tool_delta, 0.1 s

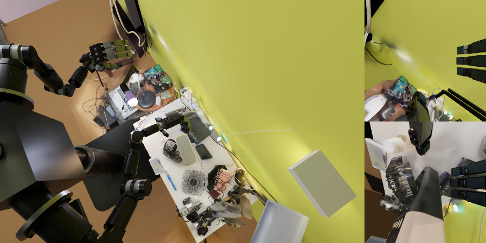R -66 1194 228, 11 66 -74, -99 1 -13, 89, tips -111 -51 140, -141 -150 134, -115 -170 136, -91 -190 129. L -386 982 670, 65 63 42, 54 -78 33, 114, tips -112 41 144, -161 174 130, -136 197 129, -109 216 121. Camera 1278, 0 97 26, 100 0 0

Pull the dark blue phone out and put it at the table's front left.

R506492509496508501499t500499500i500500499m500500500r500500500 L499502499t500500500i500500500m501499500r501499500
